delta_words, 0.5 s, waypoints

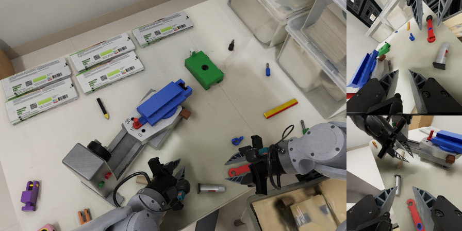R 141 726 215, -70 71 4, 6 1 100, 36. L 14 749 239, 40 54 74, 44 60 -67, 22. Camera 809, 0 89 46, 100 0 0

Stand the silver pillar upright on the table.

R right 7 down 24 near 27 ccw 3 tipleft 3 open 1 L right 0 tipaway 0 open 1
